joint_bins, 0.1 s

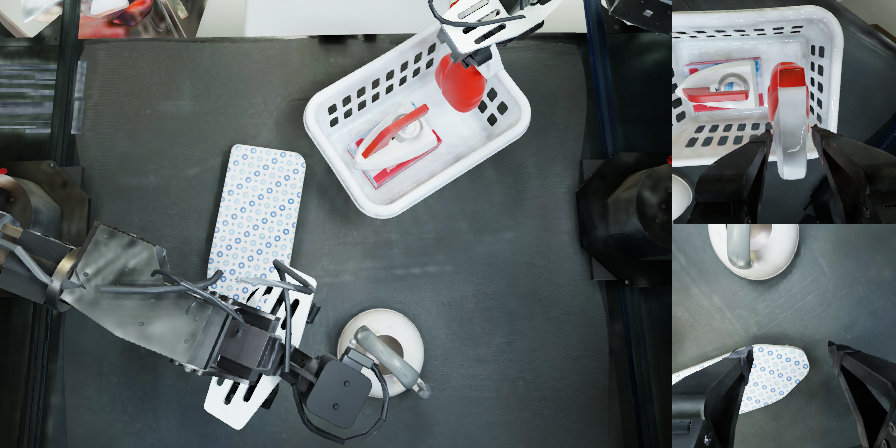R joints -23 9 -3 -1 70 7, 171 -54 182, 11 19 -98, 88 -48 0, 56. L joints -28 -7 10 -5 80 30, -167 176 211, -11 -7 -99, -52 85 0, 31. Camera 146 5 773, -19 0 -98, 1 100 -1

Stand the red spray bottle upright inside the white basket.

130 134 120 126 130 135 240 128 129 133 128 123 128 0
